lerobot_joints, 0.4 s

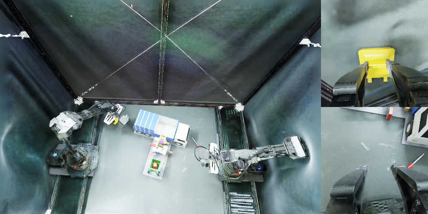R joints 8 -47 52 -10 55 16, -6 -240 192, 7 50 -86, 100 -8 3, 36. L joints 58 10 33 2 47 86, 287 305 23, 0 2 -100, -86 50 1, 30. Camera -218 11 1257, 44 -2 -90, 3 -100 3
{"right_j1.pos": 7.9, "right_j2.pos": -46.7, "right_j3.pos": 51.8, "right_j4.pos": -9.8, "right_j5.pos": 55.2, "right_j6.pos": 16.4, "right_grip.pos": 57, "left_j1.pos": 57.6, "left_j2.pos": 9.7, "left_j3.pos": 33.2, "left_j4.pos": 2.0, "left_j5.pos": 46.8, "left_j6.pos": 85.8, "left_grip.pos": 47}

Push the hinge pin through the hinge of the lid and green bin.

{"right_j1.pos": 7.9, "right_j2.pos": -46.7, "right_j3.pos": 51.8, "right_j4.pos": -9.8, "right_j5.pos": 55.2, "right_j6.pos": 16.4, "right_grip.pos": 55, "left_j1.pos": 55.4, "left_j2.pos": 1.7, "left_j3.pos": 28.3, "left_j4.pos": 1.5, "left_j5.pos": 59.4, "left_j6.pos": 78.2, "left_grip.pos": 0}
